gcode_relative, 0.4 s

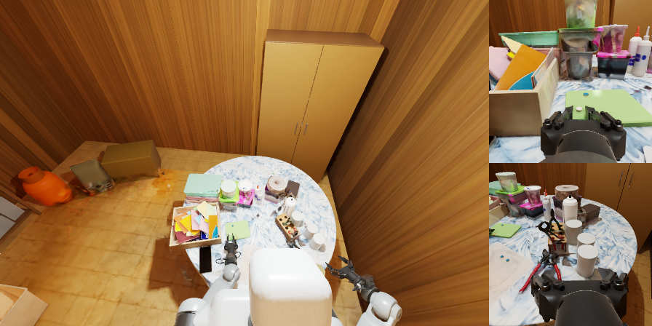R 294 -459 199, 76 28 -59, 37 -93 3, 89. L 511 134 22, 95 10 -31, 10 -99 0, 28. Camera -45 54 1334, 69 -1 -72, 0 -100 1

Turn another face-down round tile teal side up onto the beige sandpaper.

T2 G91 G1 X2.3 Y0.0 Z1.3 A-0.1 B0.2 C0.0 S6.9
